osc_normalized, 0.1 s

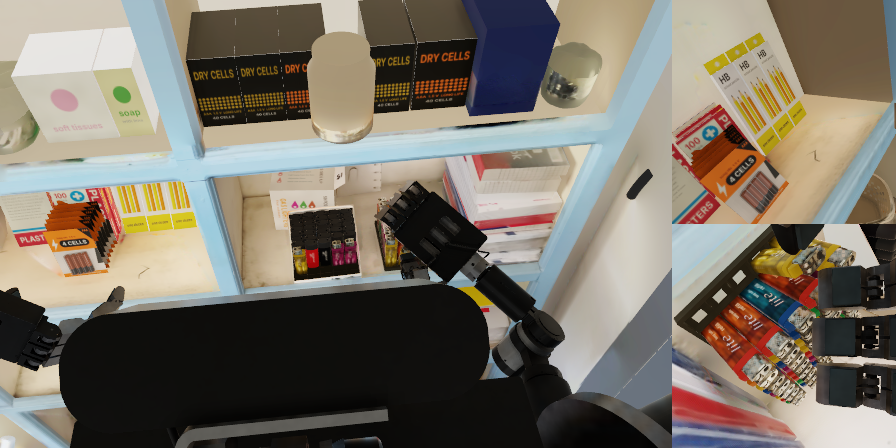R 513 -187 79, 47 -9 -88, -88 -6 -47, 22, tips -111 -70 127, -96 -95 122, -72 -113 124, -50 -132 118. L 422 439 151, 94 -3 -35, -3 -100 1, 114, tips -112 41 144, -161 174 130, -136 196 129, -109 216 122. Camera -121 -19 950, 63 -4 -78, -9 -100 -2

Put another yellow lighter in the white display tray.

[-0.006, -0.002, -0.015, 0.000, 0.007, 0.003, 0.63, 0.000, 0.000, 0.000, 0.000, 0.000, 0.000, 0.000, 0.000, 0.000, 0.000, 0.000, 0.000, 0.000, 0.000, 0.000, 0.000, 0.000, 0.000, -1.00, 0.000, 0.000, 0.000, 0.000, 0.000, 0.000, 0.000, 0.000, 0.000, 0.000, 0.000, 0.000]
